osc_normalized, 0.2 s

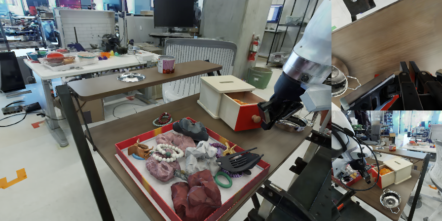R 469 -101 57, 25 -9 -96, 34 94 0, 9. Camera 278 428 336, 69 -55 -46, -61 -79 4

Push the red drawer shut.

[0.057, -0.019, 0.002, 0.000, 0.000, 0.000, 0.79]
